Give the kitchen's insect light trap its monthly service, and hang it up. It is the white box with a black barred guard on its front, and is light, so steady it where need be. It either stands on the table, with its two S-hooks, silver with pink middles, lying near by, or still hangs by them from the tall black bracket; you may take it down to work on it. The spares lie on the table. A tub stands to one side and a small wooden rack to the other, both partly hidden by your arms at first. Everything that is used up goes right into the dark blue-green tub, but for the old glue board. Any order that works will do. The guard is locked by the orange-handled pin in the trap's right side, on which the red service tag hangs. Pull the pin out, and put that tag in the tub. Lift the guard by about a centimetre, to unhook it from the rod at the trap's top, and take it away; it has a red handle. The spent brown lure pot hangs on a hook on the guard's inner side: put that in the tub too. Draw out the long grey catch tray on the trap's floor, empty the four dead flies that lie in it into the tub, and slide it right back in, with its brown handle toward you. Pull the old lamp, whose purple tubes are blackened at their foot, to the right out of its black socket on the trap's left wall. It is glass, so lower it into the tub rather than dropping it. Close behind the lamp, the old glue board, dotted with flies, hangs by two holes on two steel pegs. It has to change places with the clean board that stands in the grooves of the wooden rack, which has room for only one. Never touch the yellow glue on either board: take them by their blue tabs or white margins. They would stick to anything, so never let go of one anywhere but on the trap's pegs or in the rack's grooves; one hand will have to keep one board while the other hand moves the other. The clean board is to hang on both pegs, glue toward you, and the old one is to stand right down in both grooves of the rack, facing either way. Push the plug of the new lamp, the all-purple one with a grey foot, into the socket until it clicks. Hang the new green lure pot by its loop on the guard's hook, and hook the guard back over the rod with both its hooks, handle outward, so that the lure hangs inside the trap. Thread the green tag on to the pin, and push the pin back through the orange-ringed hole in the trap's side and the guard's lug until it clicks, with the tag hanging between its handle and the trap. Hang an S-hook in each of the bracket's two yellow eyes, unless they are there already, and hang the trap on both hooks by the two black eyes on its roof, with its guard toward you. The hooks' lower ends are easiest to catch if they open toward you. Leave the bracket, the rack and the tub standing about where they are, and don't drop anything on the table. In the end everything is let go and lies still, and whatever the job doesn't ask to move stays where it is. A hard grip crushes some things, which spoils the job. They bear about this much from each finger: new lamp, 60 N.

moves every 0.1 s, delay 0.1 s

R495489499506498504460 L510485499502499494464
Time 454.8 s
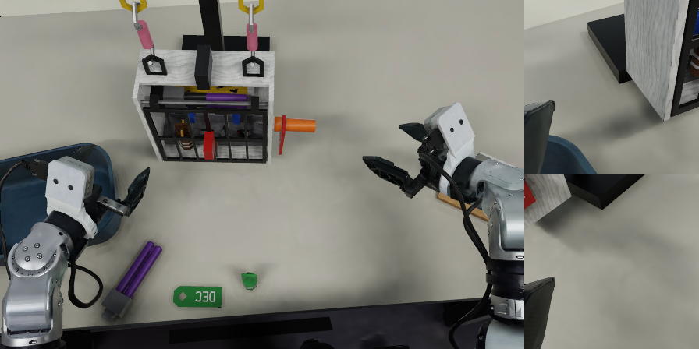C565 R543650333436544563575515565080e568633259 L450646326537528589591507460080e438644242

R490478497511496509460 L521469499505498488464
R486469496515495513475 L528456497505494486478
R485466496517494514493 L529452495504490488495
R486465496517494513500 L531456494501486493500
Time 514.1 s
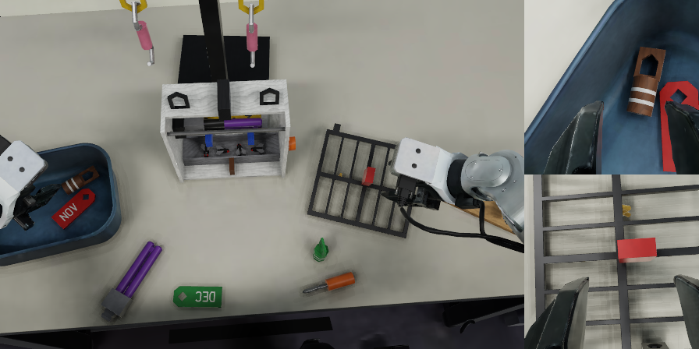C565 R546659323447577537533479592043e575603264 L423656324526574563571529436030e425623250

R501477497505512509500 L530476483505491495500
R502476497505512509500 L534478480505490495500
R501482499504508506500 L523481489505493497500
R502483499504509506500 L523482491505491497500
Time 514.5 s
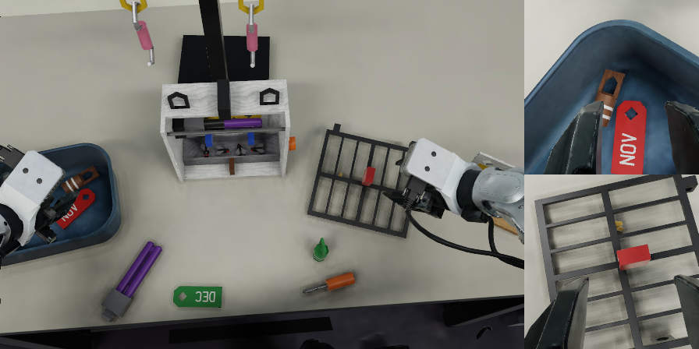C565 R546653320445570546547480586043e577599258 L433650317523570568578528444030e423623242

R503481499505511506500 L527485490504488496500
R504478498505513508500 L535486485503487496500
R502483500504509506500 L521491489502491498500
R502484500504509506500 L522496492501490498500
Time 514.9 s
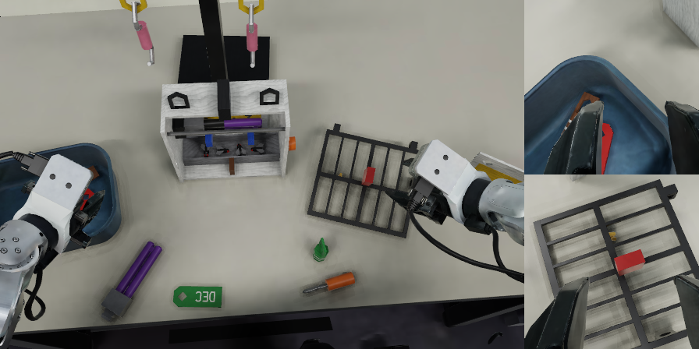C565 R546649319446565554557481580043e579596254 L443644315518565574585528455030e425628244

R504482499505511507500 L526499495501487497500
R505480498505512508500 L535500494501487496500
R502480499506512509500 L535508494499488497500
R502481499506513509500 L540514498499489494500e510504513
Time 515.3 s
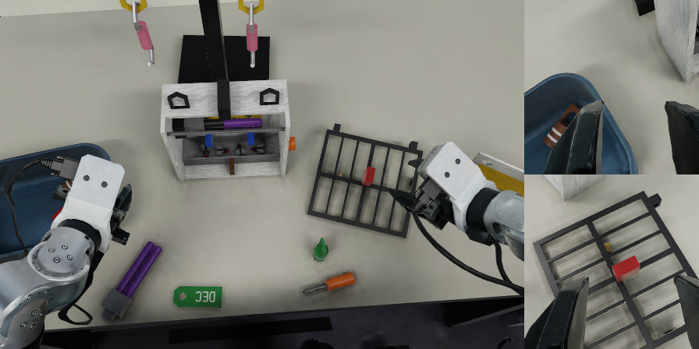C565 R546645318448559562567484572043e579594250 L452641315506560580592528472030e432634253

R503482499505513508500 L541516502499489492500e513505513
R504484498505513508500 L539520506500489492500
R504486498504513508500 L537523509502490492500
R504486498505513508500 L532524512503488494500
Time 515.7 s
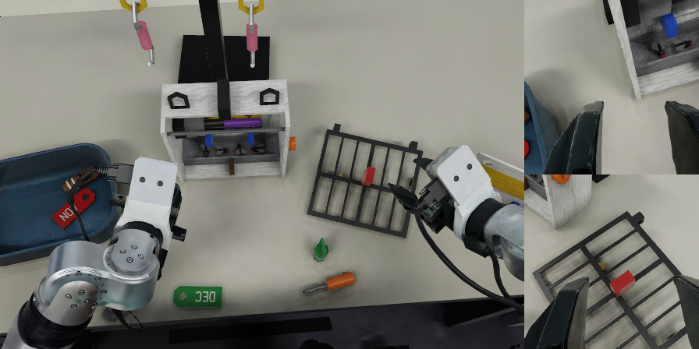C565 R546640317452551572578487561043e579591246 L467646316502559581597519483030e438637258

R504489500503509506500 L517516509503491497500
R505490500503509506500 L515518510503493497500
R506490500504511506500 L519523512504493495500
R505489498504512507500 L524527514504493494500
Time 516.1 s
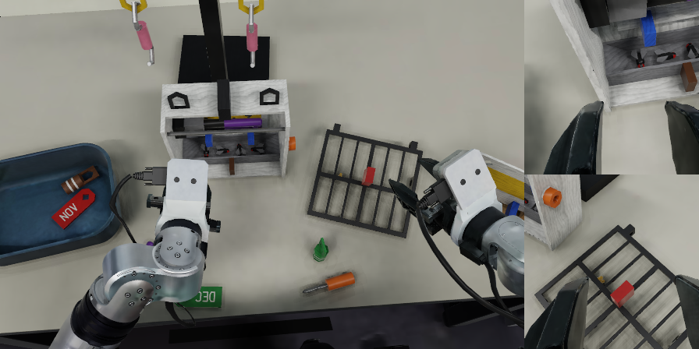C565 R546638316456545578585492552043e579590245 L475653320497556583599514494030e447643258

R505491499503509505500 L517519510503494496500
R506492499503508504500 L514517508503496496500
R506493500503508503500 L514516506503497496500
R506494499502508503500 L514516506503498496500
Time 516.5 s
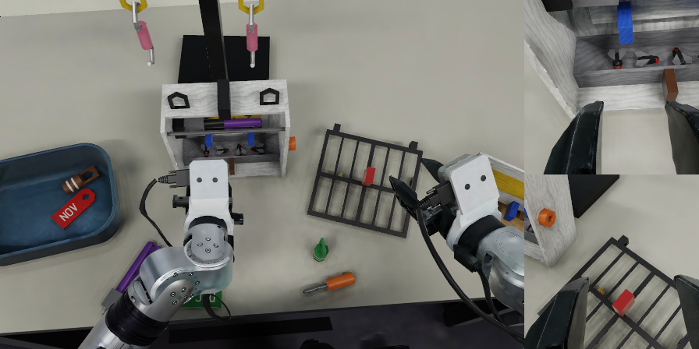C565 R546636316461540583590497544043e578589244 L480660324494554584600509502030e453646257

R506494500502507503500 L513512505502498497500
R506495499502506502500 L511510503502499497500
R506495500502505502500 L511508502501499497500
R506496500501505501500 L510506502502499497500
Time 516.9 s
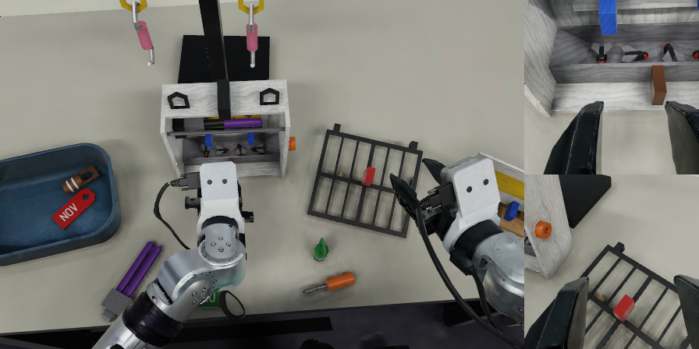C565 R546634316464537586592499539043e578589243 L482665326493552585600506505030e455648257

R506496500501505501500 L510506501
R506497499501504501500 L510505501
R506496499501504501500 L511506501501500498500
R506497500501504501500 L509503500
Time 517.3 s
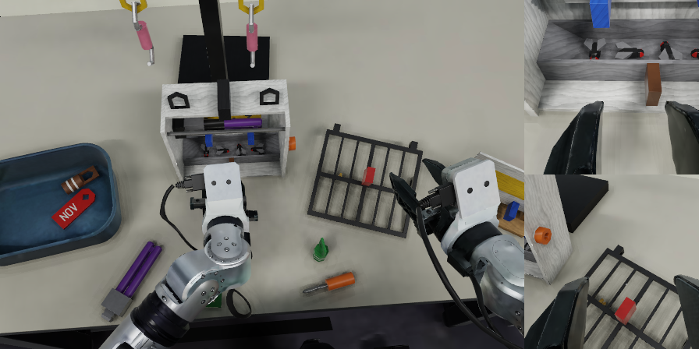C565 R546634316466536587593501536043e578589243 L484668327492551585600504507030e457648257

R506497500501503500500 L507500500
R506498500 L507498499
R505498500 L506499499
R504498500 L507498499
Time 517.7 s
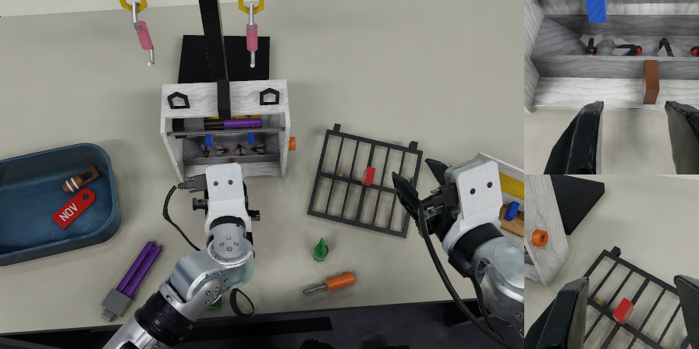C565 R547633315467535588594501535043e578589243 L484669328491551585600504508030e458648257

R503499500 L507498499
L505498499
L503499499
L502499499
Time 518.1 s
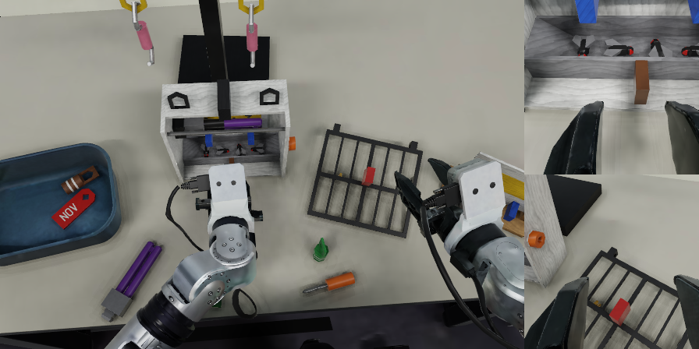C565 R548633316468535588594501534043e578589243 L485668328493551586600503507030e458648257

hold
hold
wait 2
L502509511500501499500
L503517523499501498500
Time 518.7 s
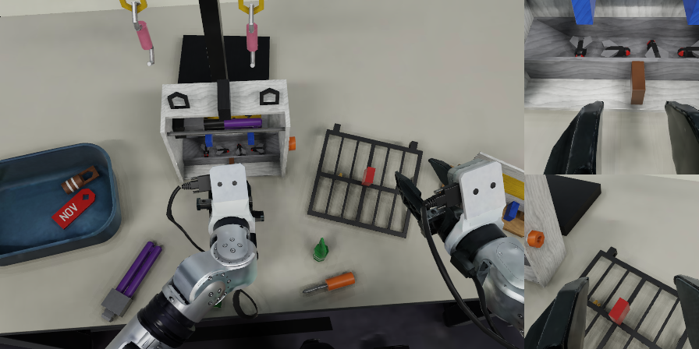C565 R548633315468535588594501534043e578589243 L486668328494551586600502506030e459648257

L501518525
L498515520
L496508511
L496503506
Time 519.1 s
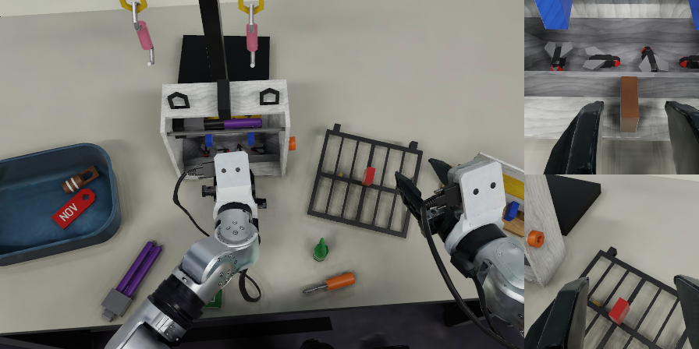C565 R548633315468535588594501534043e578589243 L487674335495552585600501505030e462646261

L497499503501500499470
L498498502501500499470
L498498502501500500484
L498499502500500500493
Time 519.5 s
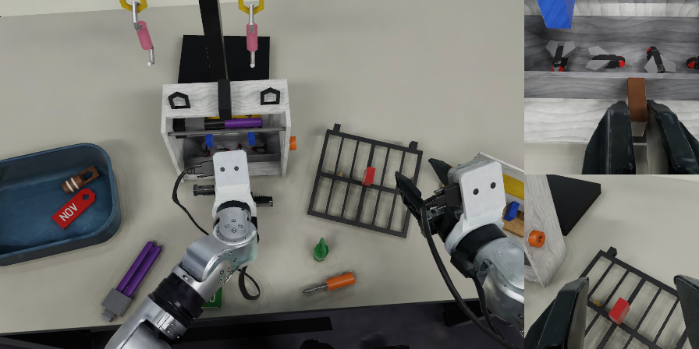C565 R548633315468535588594501534043e578589243 L487674335496552586600500505008e462646261

L498499502500500500493
L499499501500500500493
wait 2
L500498490
L501497480
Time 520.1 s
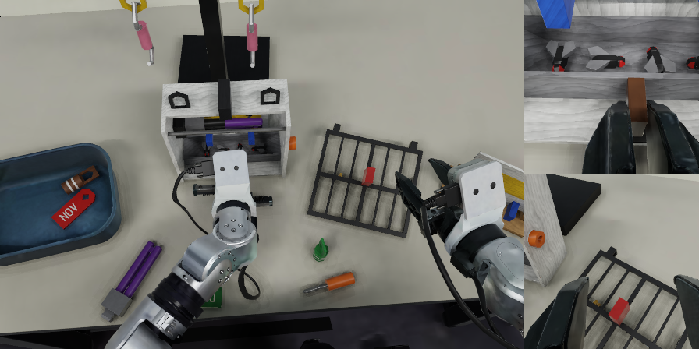C565 R548633315468535588594501534044e578589243 L487674335496552586600500505008e462647260

L503497468
L504499462
L504497459
L505495458
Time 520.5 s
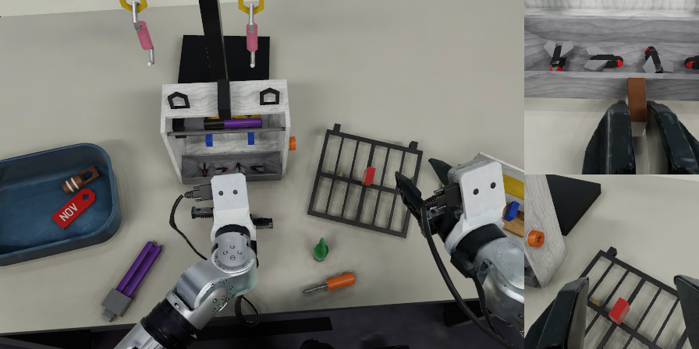C565 R548633315468535588594501534044e578589243 L487674324496552585600500505008e458650254

L498479466501501501493
L490464474502502502493
L480465485501504502493
L472476491499504503493e477495492
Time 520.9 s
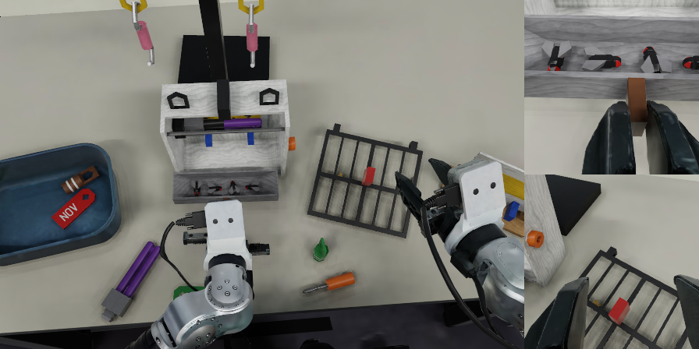C565 R548633315468535588594501534044e578589243 L484665314495549587600503504008e453651247

L466482495498504503493e476493492
L477490496498503501493
L475491497498502501493
L471492497498502501493
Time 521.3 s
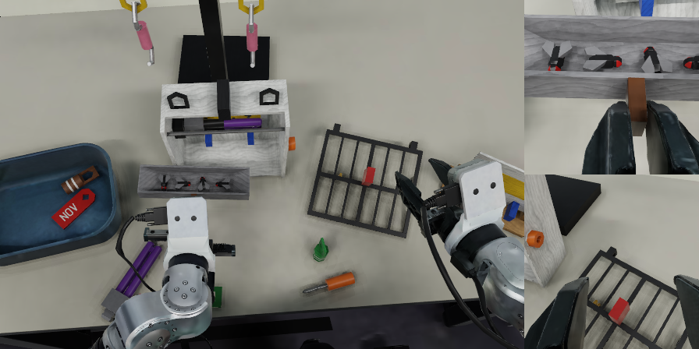C565 R548633315468535588594501534044e578589243 L474658313497549587600507500008e445648245

L462490497498502502493
L475493498
L474494498498501500493
L468495498497501500493
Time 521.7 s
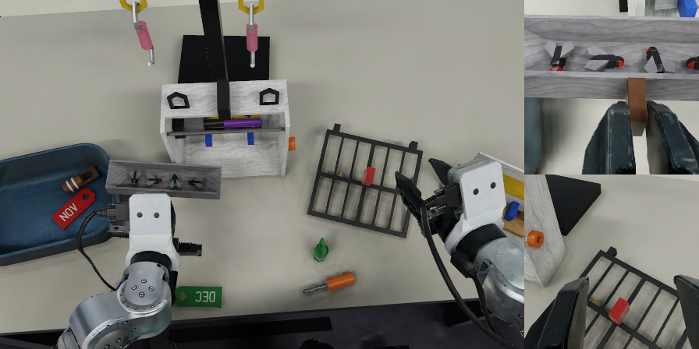C565 R548633315468535588594501534044e578589243 L463654313498550587600509497008e437643243

L458493499497501502493
L472494500
L470495500
L465497500498499499493
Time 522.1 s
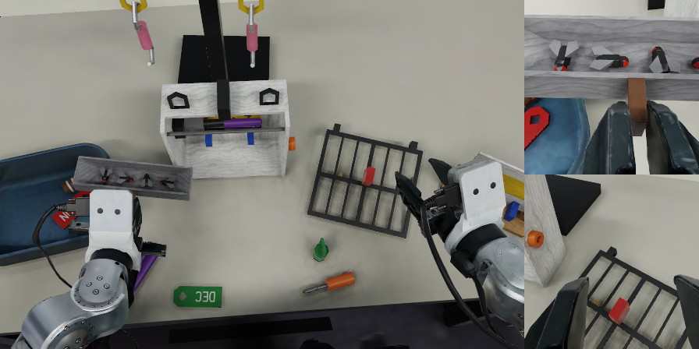C565 R548633315468535588594501534044e578589243 L453652313499552586599511494008e430637239

L455496500498498501493
L468495502
L466495501500498501493
L461496501499499501493
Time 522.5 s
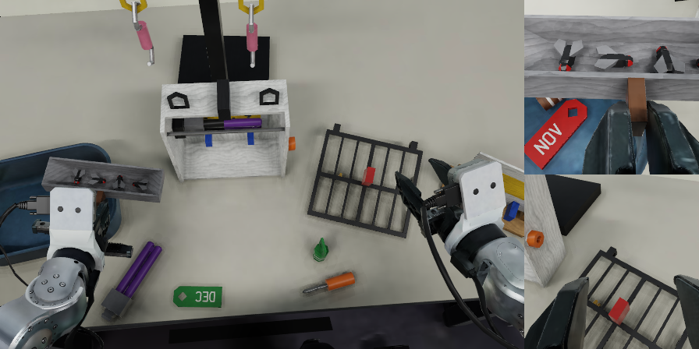C565 R548633315468535588594501534044e578589243 L443652312501554584599510492008e426631234

L450497501499498503493
L463495502501498502493
L463496501501498502493
L459497500
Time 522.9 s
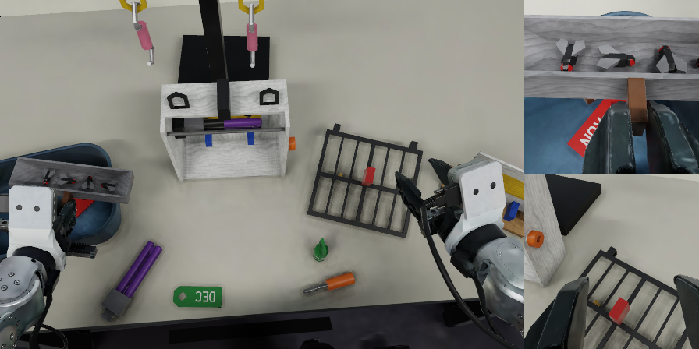C565 R548633315468535588594501534044e578589243 L431652312501556583599511491008e424626231

L450498500500497503493
L462497500501497503493
L462498498501498503493
L459500497502499503493
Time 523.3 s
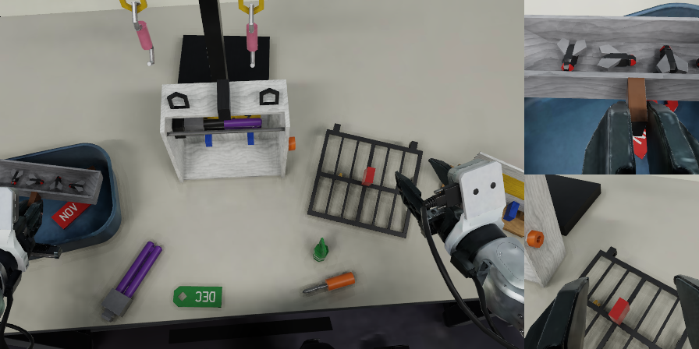C565 R548633315468535588594501534044e578589243 L420652312501556583599511491008e423624230

L450501496502499504493
L462500497502498504493
L469498497501499511493
L474498497501500516493
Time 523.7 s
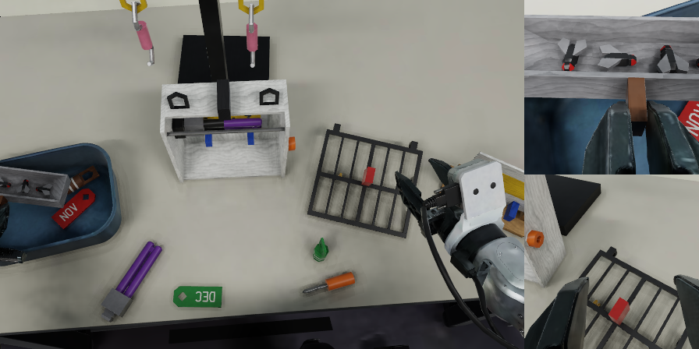C565 R548633315468535588594501534044e578589243 L408653311499554584599514492008e422623230

L479497497501500521493
L487496498500500523493
L493494499499500525493
L496493500500500525493
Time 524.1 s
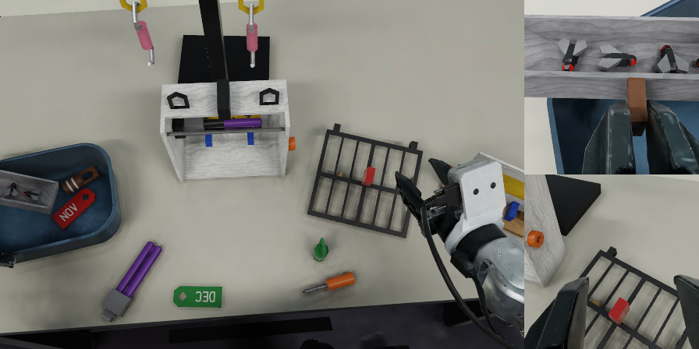C565 R548633315468535588594501534044e578589243 L404653311489552584593536490008e422622229

L496494499500500524493
L496494499499500524493
L497493499499500524493
L497493499499500525493
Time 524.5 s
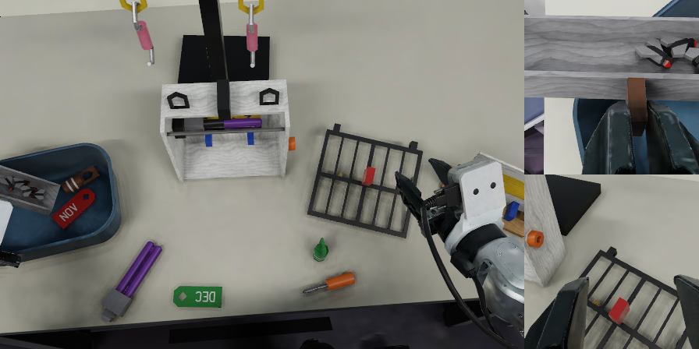C565 R548633315468535588594501534044e578589243 L405651312477548585579559488008e422620229

L497493499500501525493
L497493499499501525493
L499492500500501525493
L500492500500501525493e500500504
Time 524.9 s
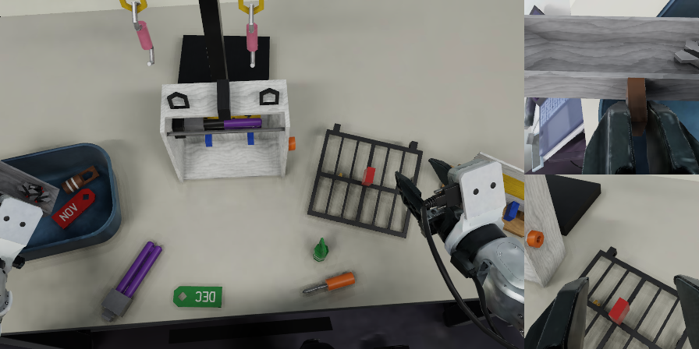C565 R548633315468535588594501534044e578589243 L407649312467541585560579485008e421619230

L501494499499502525493
L501494499500502525493
L503495499499502525493
L503494499500502525493
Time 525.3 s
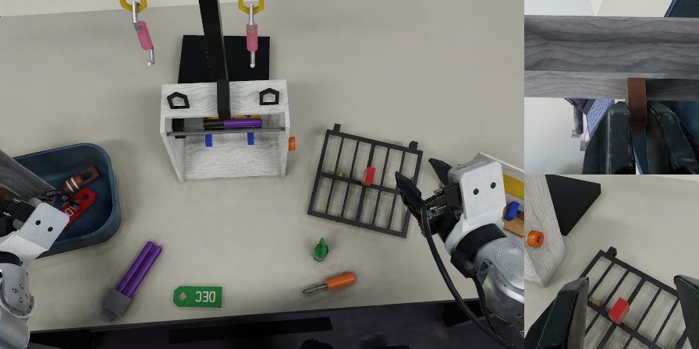C565 R548633315468535588594501534044e578589243 L410647313461532587536592483008e421619232

L502495498499502523493
L501496498499501522493
L500495499500501518493
L500495498500501518493
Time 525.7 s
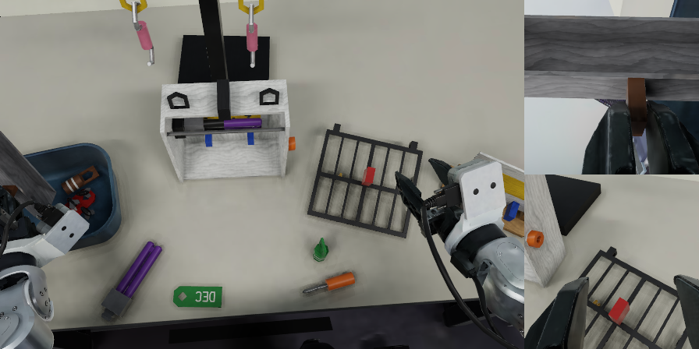C565 R548633315468535588594501534044e578589243 L413646314458522588513597481008e421620235

L501497498500501518493
L501496499500501517493
L499497498500500512493
L496498497500499507493
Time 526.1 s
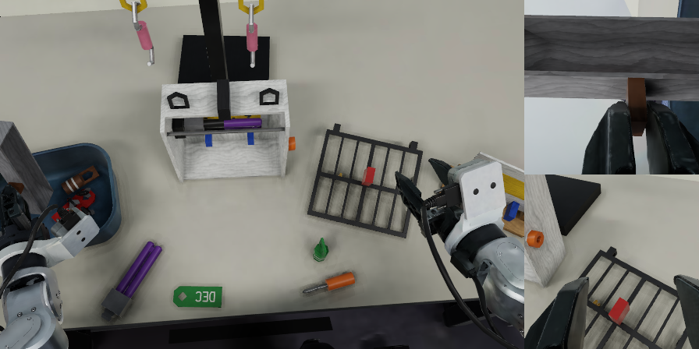C565 R548633315468535588594501534044e578589243 L416645314458516589496598481008e422621237

L495498498501499504493
L495498499
L495497499
L494497498
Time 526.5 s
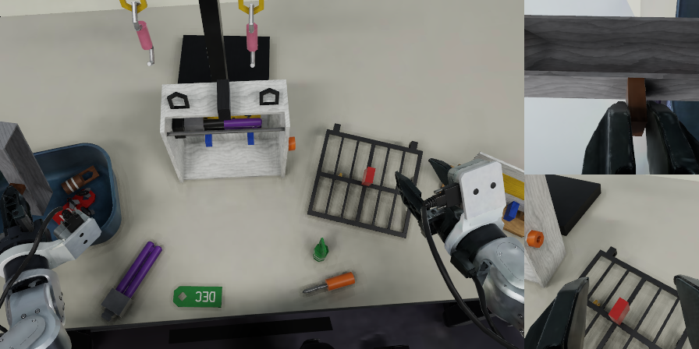C565 R548633315468535588594501534044e578589243 L416646314458515589493598481008e422621237

L495497498
L496497499
L498497501
L499499500
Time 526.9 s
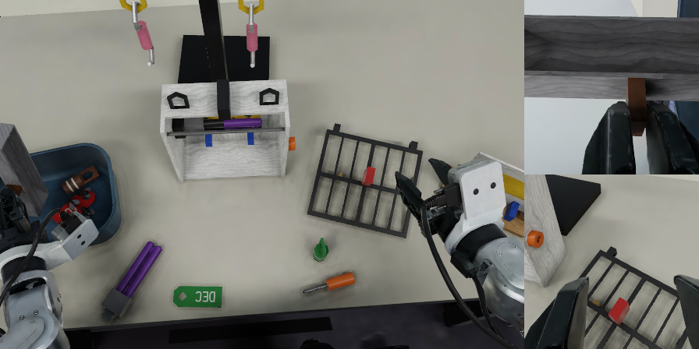C565 R548633315468535588594501534044e578589243 L415645314457514589492598481008e422621237

hold
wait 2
L496502499500499492493
L492503499500497484493
L490504499500496477493
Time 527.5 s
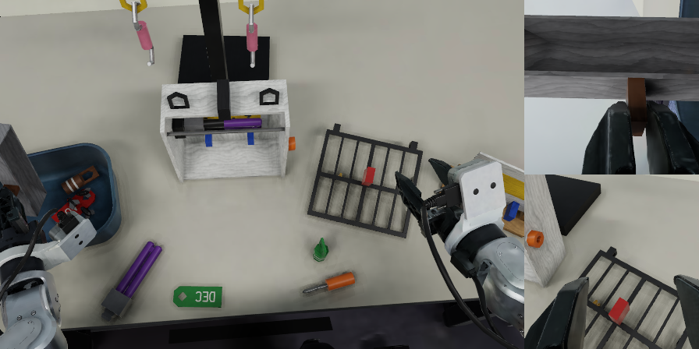C565 R548633315468535588594501534044e578589243 L414645313457515589495598481008e422621236

L490503500500496476493
L490502500501496476493
L490502501501496476493
L490502500501496476493
